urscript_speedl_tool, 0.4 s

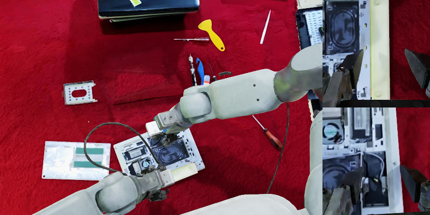R -20 1308 186, -40 90 -17, -36 2 93, 52. L 10 1247 44, 39 91 14, 37 -1 -93, 56. Camera 1329, 0 98 21, 100 0 0

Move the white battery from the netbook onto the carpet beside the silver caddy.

speedl(in_tool([0.000, 0.000, 0.000, 0.00, 0.00, 0.00]), a=5) # right
rq_move(180) # right
speedl(in_tool([0.015, 0.001, 0.012, 0.01, 0.00, 0.00]), a=5) # left
rq_move(115) # left
